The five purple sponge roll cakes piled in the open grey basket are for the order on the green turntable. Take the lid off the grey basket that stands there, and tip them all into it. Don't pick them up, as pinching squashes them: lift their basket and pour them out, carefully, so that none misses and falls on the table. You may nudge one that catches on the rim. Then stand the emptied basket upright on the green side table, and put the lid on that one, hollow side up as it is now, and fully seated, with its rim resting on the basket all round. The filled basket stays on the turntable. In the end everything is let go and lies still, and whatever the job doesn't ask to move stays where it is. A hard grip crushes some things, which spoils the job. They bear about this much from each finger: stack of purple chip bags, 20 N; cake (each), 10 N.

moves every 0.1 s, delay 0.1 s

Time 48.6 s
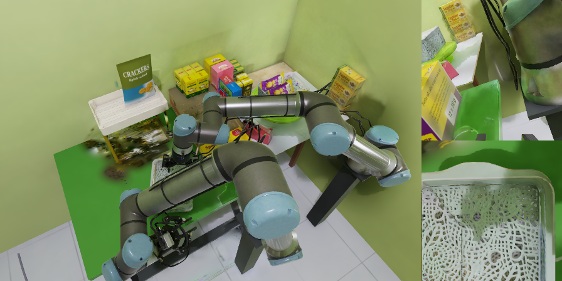C553 R465753400486599499599514505087 L482746341567543561547539421032

hold
hold
hold
hold
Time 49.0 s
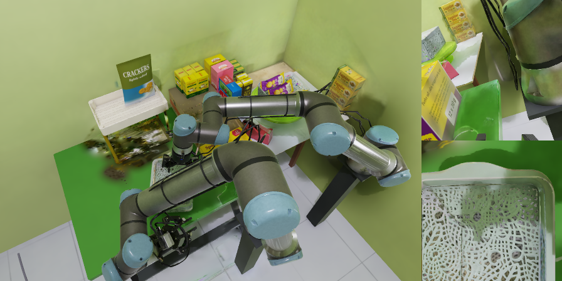C553 R465753400486599499599514505087 L482746341567543561547539421032

hold
hold
hold
hold
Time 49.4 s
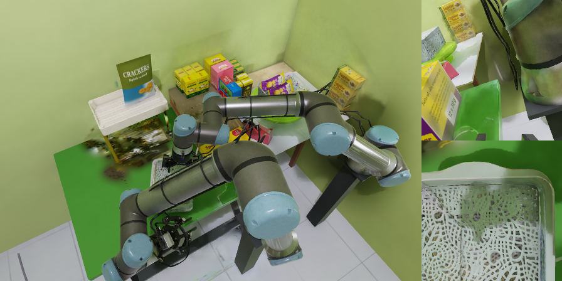C553 R465753400486599499599514505087 L482746341567543561547539421032

done
